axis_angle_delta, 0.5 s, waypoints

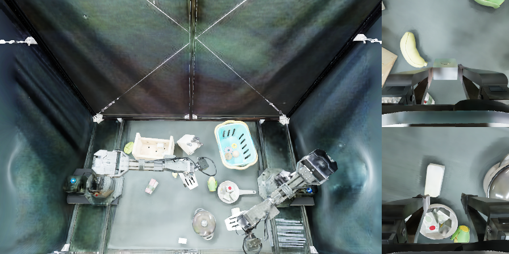R -171 -218 147, 0 0 -100, -25 97 0, 41. L 21 30 111, 0 2 -100, -87 -49 -1, 37. Camera -230 7 1225, 44 -1 -90, 1 -100 1

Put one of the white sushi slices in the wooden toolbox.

right position: 0.0 0.0 0.0; gripper: 4.1
left position: 10.9 13.6 5.0; rotation: 0.03 -0.04 1.00 14.9; gripper: 0.0
